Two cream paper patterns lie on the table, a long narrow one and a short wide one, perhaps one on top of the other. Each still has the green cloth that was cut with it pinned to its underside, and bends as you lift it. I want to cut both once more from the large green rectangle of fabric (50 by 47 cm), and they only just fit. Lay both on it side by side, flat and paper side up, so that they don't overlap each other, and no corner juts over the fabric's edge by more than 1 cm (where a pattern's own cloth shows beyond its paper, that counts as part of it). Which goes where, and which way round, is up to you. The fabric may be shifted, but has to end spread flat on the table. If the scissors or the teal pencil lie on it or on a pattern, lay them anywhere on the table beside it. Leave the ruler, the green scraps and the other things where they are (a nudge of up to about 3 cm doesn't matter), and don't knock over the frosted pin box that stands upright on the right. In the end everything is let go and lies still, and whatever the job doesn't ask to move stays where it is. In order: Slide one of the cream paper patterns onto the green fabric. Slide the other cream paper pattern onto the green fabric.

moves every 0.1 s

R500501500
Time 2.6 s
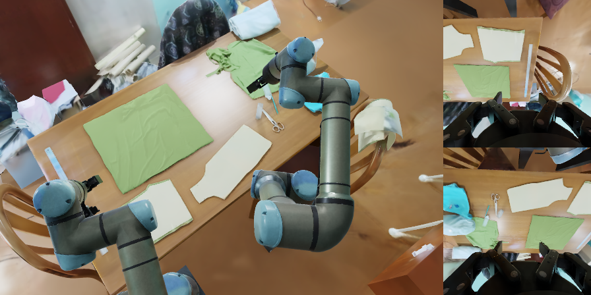C559 R533721447470588536422500437087 L390718337471587539420501440087

R499504502499502501500
R497508503497504501500
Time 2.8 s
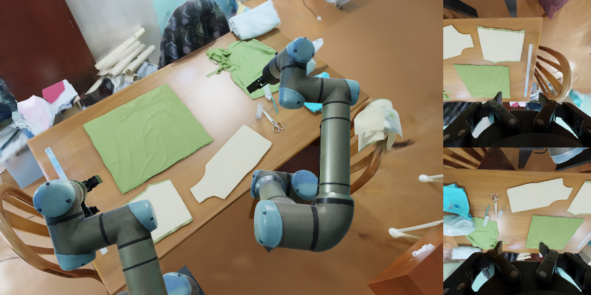C559 R533722447470588536422499438087 L390718337471587539420501440087

R495513506495506502500
R493518507493507502500
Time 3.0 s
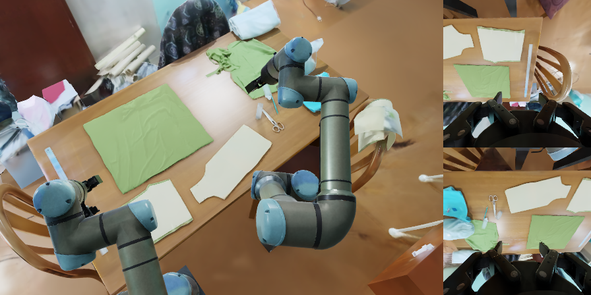C559 R532724448471589534419496441087 L390718337471587539420501440087

R491523508492509503500
R488527508491511503500
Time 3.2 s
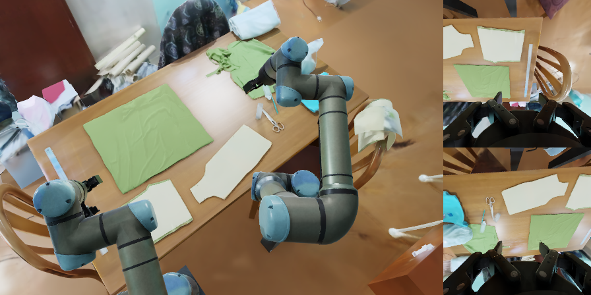C559 R530728450471590531416491446087 L390718337471587539420501440087

R486531508491512503500
R485534508490514503500
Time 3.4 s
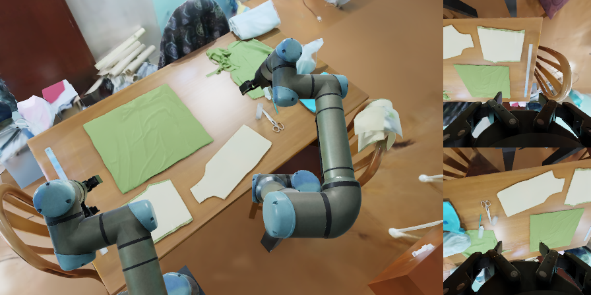C559 R528734451471592528412487454087 L390718337471587539420501440087

R483537506489515503500
R481541505488516502500
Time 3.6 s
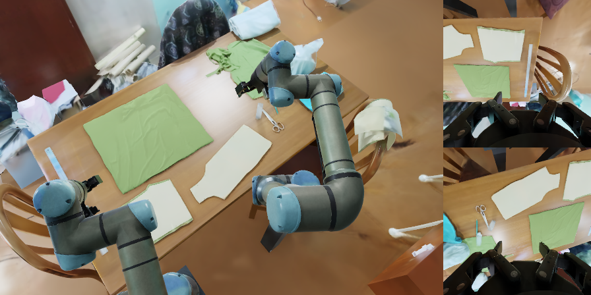C559 R525741452472593525408482464087 L390718337471587539420501440087

R479544503488517501500
R478547501488518500500
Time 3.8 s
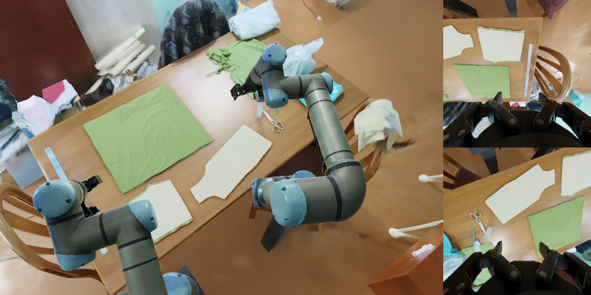C559 R521749453474594520405480475087 L390718337471587539420501440087

R477548498488519500500
R476549495488519499500
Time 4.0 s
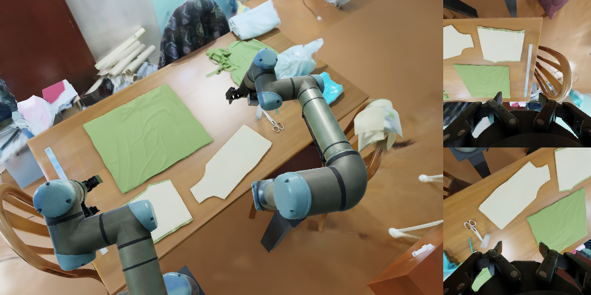C559 R517757453477596516403478488087 L390718337471587539420501440087

R476550492489519499500
R476551489490520498500
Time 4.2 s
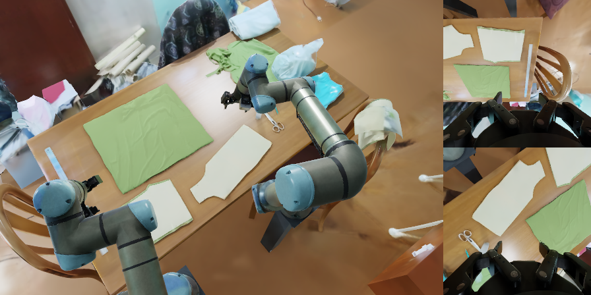C559 R513766451479597512402479502087 L390718337471587539420501440087

R477551486491520497500
R478550484491520496500
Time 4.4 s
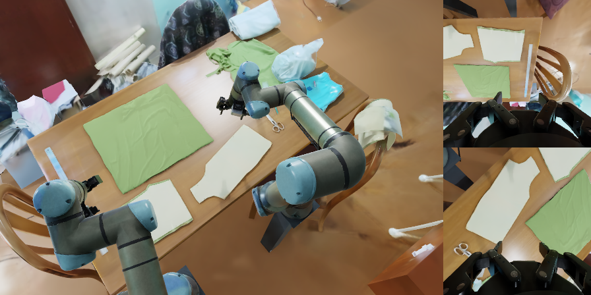C559 R509775449482598509403481515087 L390718337471587539420501440087

R480549481492519495500
R481548480493518495500
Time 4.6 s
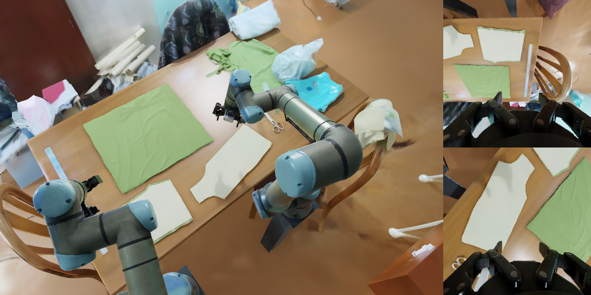C559 R505784445486599506405485528087 L390718337471587539420501440087

R483545478494517495500
R485542478495517495500
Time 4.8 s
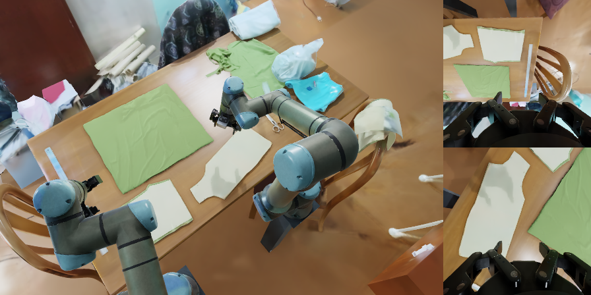C559 R502792441490599504408489538087 L390718337471587539420501440087

R488539478496516495500
R490536479497515495500
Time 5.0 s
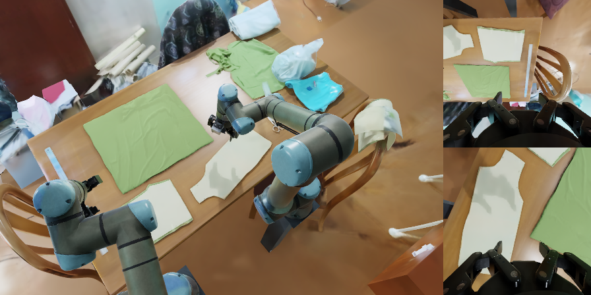C559 R500799438493600502412493548087 L390718337471587539420501440087

R492532480497513496500
R493528481498511496500
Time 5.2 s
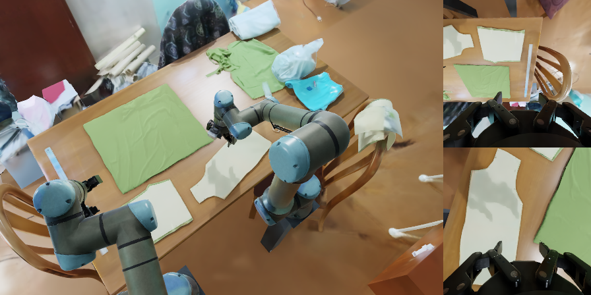C559 R498805434496600501417496555087 L390718337471587539420501440087

R495523483498509496500
R496519486499508497500
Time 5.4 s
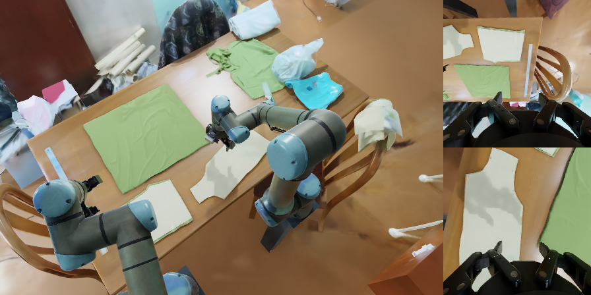C559 R498809431499600500420499560087 L390718337471587539420501440087

R498514490499506498500
R498509494500503499500
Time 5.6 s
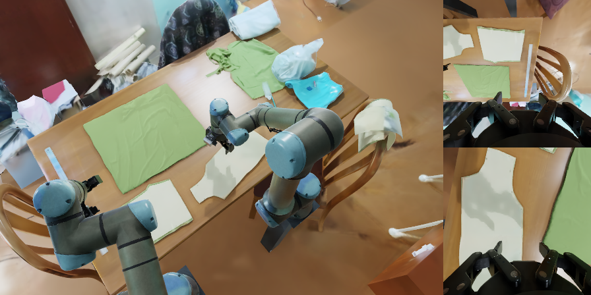C559 R497811429499600500422500562087 L390718337471587539420501440087

R499504497
hold
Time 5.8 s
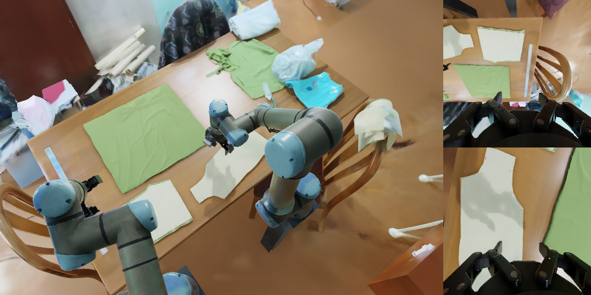C559 R497812429500600500422500563087 L390718337471587539420501440087

hold
hold
hold
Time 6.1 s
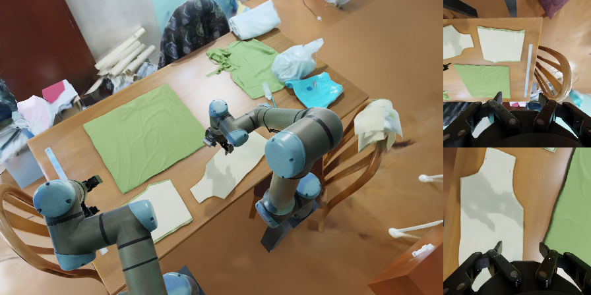C559 R497812429500600500422500563087 L390718337471587539420501440087

R500505501500500500460
R501510502500500500460
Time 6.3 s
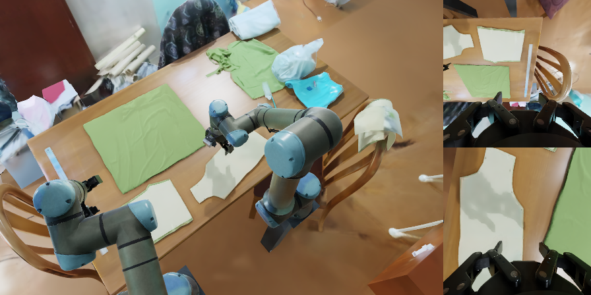C559 R497813429500600500422500563079 L390718337471587539420501440087

R501515502500500500460
R501515501500500500462
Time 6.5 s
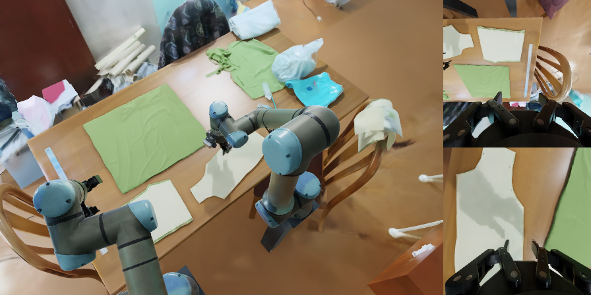C559 R497815429500600500422500563051 L390718337471587539420501440087

R500512500500500500477
R500508500500500500487
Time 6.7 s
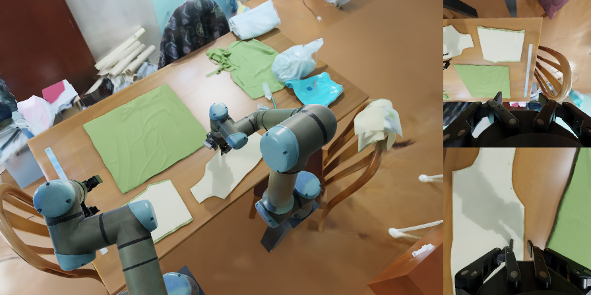C559 R497817429500600500422500563035 L390718337471587539420501440087

R500506501
R500504501500500500466
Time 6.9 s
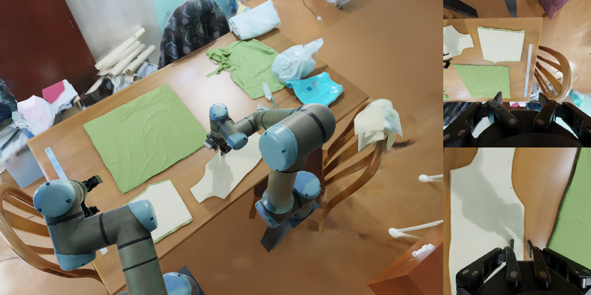C559 R497818429500600500422500563033 L390718337471587539420501440087

R500502500500500500466
R501501500500500500466
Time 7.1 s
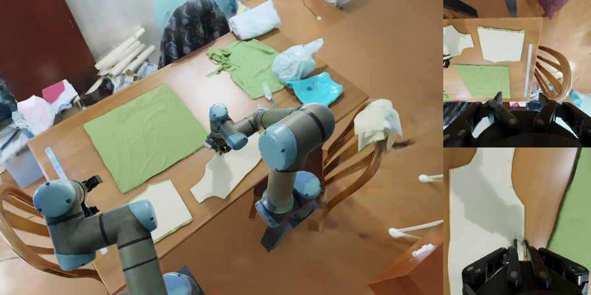C559 R497819429500600500422500563013 L390718337471587539420501440087

R501501500500500500481
R500500500500500500492
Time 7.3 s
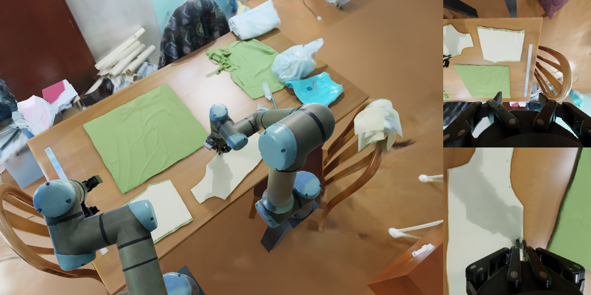C559 R497819429500600500422500563008 L390718337471587539420501440087

R500500501500500500491
R500494501500500500491
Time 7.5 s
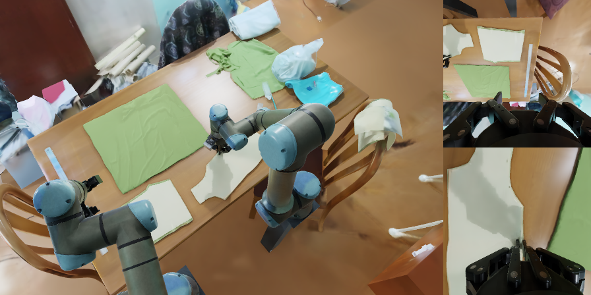C559 R497819429500600500422500563008 L390718337471587539420501440087

R500488501
R500483501
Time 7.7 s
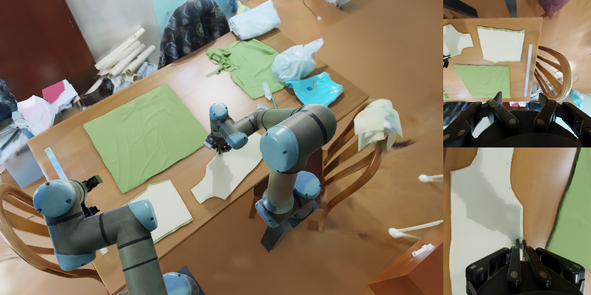C559 R497817429500600500422500563008 L390718337471587539420501440087

R500482501
R499482501
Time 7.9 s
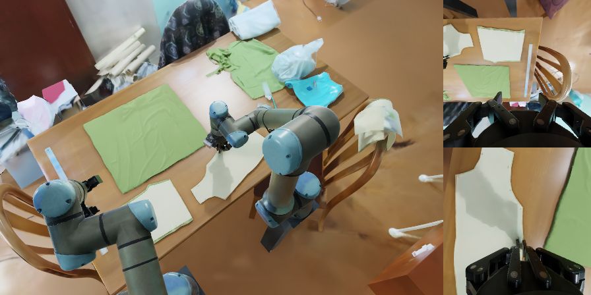C559 R497814429500600500422500563008 L390718337471587539420501440087

R499482501
R499482500
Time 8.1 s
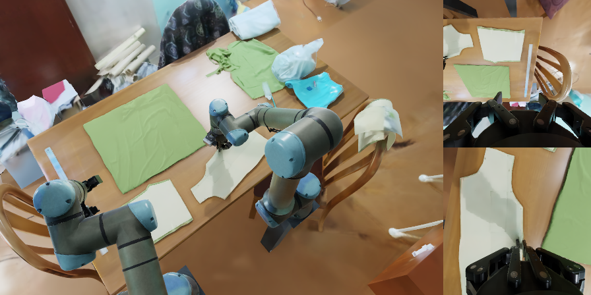C559 R497811429500600500422500563008 L390718337471587539420501440087

R500486500
R500492500
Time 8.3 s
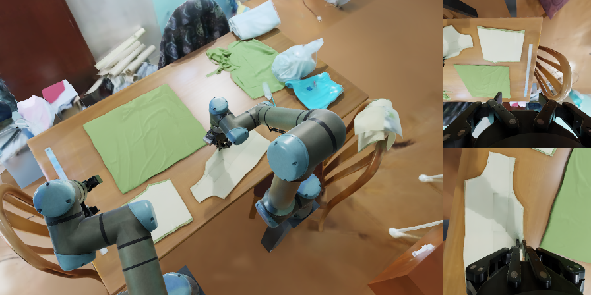C559 R497808429500600500422500563008 L390718337471587539420501440087

R500498501
R499499501
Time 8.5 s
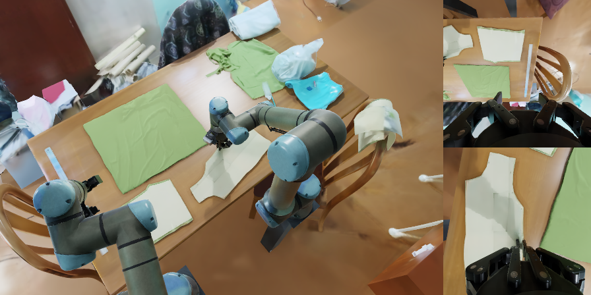C559 R497808429500600500422500563008 L390718337471587539420501440087

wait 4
R497499502
R490496509500496500491
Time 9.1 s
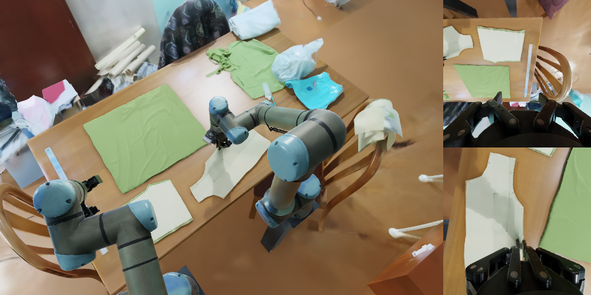C559 R497808430500600500422500562008 L390718337471587539420501440087

R479493518500490500491
R468490528500484500491
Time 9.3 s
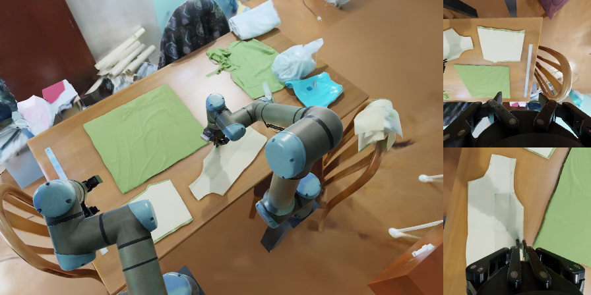C559 R492806434500600500418500557008 L390718337471587539420501440087

R457489535500480500491
R448489541500477500491
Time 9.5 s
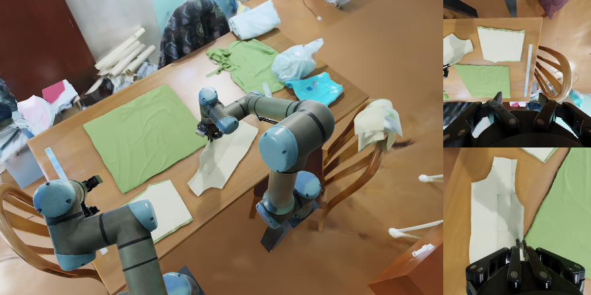C559 R484804440500600500411500546008 L390718337471587539420501440087

R440490543500473500491
R434492544500471499491
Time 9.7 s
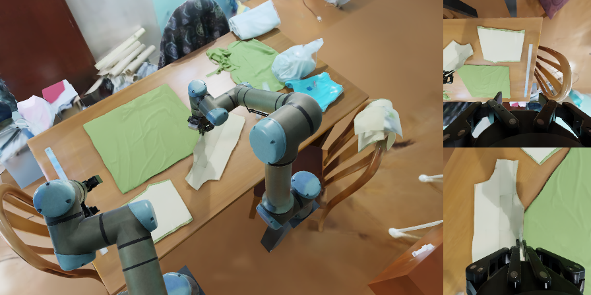C559 R473802449500600500405500530008 L390718337471587539420501440087

R429494543500469499491
R426498540500468500491
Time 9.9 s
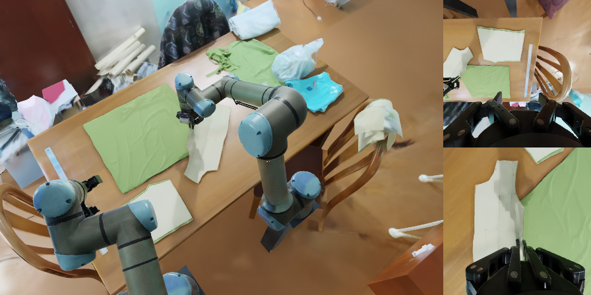C559 R460801457500600500401500511008 L390718337471587539420501440087

R425502536499468500491
R426506530499468500491
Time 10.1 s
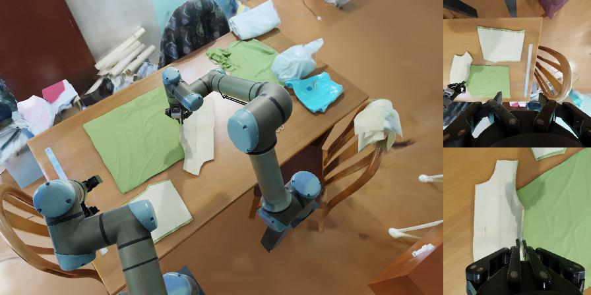C559 R447801463500600500400500491008 L390718337471587539420501440087

R429509525500470500491
R435511519500471500491
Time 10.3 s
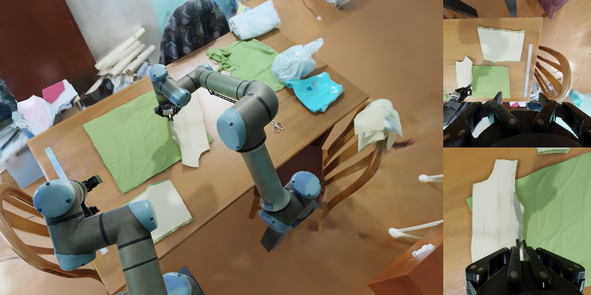C559 R434803468500600500404500472008 L390718337471587539420501440087

R442512514500474500491
R450512510500477499491
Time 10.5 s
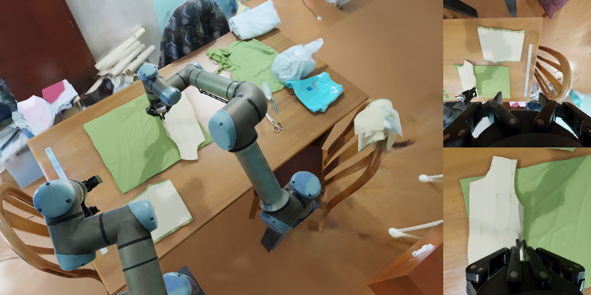C559 R423805470500600500410500457008 L390718337471587539420501440087

R459512506500481500491
R470510503500486500491
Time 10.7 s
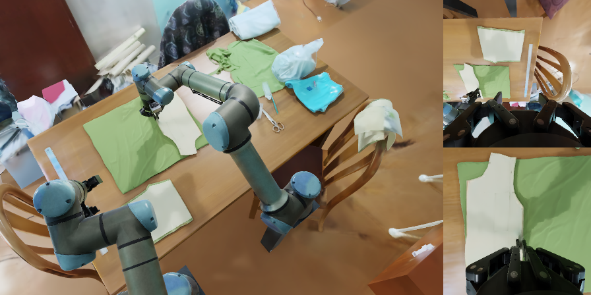C559 R416807472500600500415500447008 L390718337471587539420501440087

R482507501499491500491
R492504499500496500491
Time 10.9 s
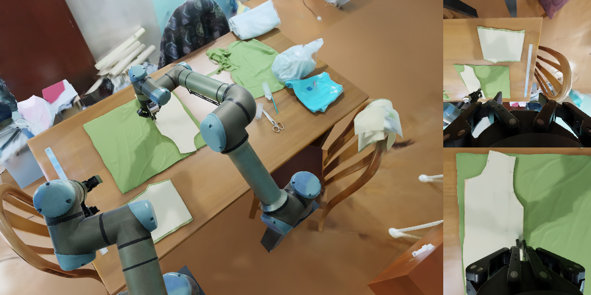C559 R413807472500600500418500443008 L390718337471587539420501440087

R498501499
hold
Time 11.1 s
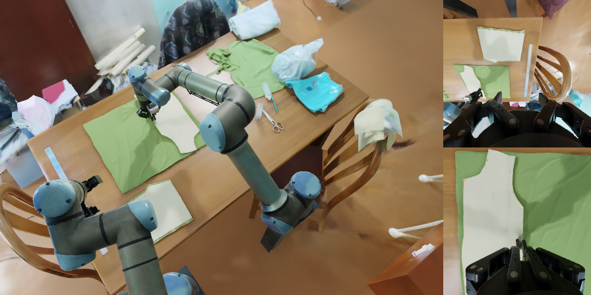C559 R413808472500600500419500442008 L390718337471587539420501440087

hold
hold
hold
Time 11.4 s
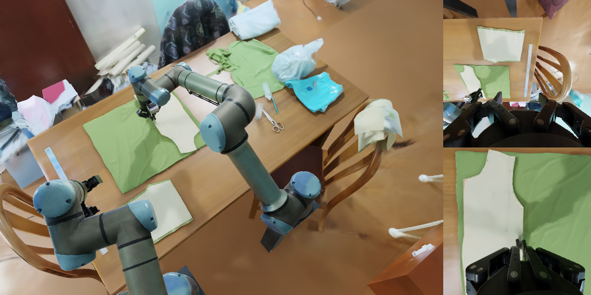C559 R413808472500600500419500442008 L390718337471587539420501440087

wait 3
R500506500
R500512500
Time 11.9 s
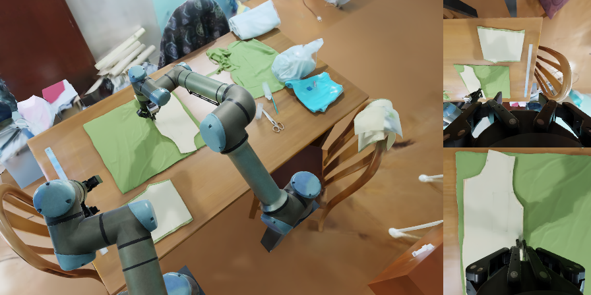C559 R413808472500600500419500442008 L390718337471587539420501440087

R500515500
R500516500
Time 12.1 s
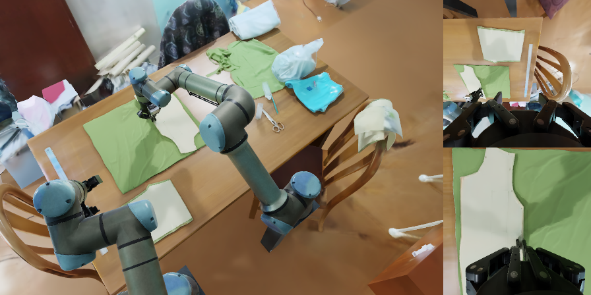C559 R413811472500600500419500442008 L390718337471587539420501440087

R500514500
R500513500
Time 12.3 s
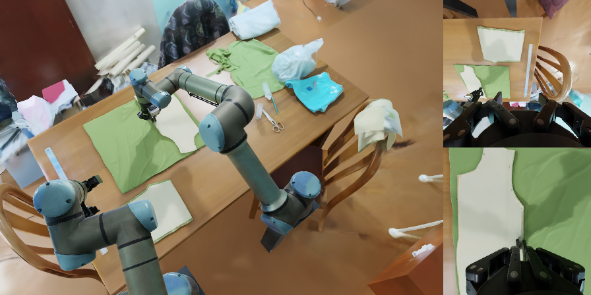C559 R413813472500600500419500442008 L390718337471587539420501440087

R500511499
R500509500
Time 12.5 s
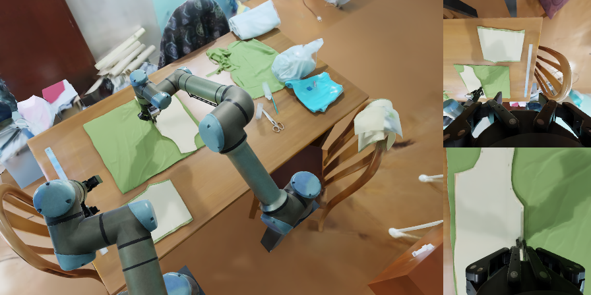C559 R413814471500600500419500442008 L390718337471587539420501440087

R500506500499500499515
R501504500499500499515
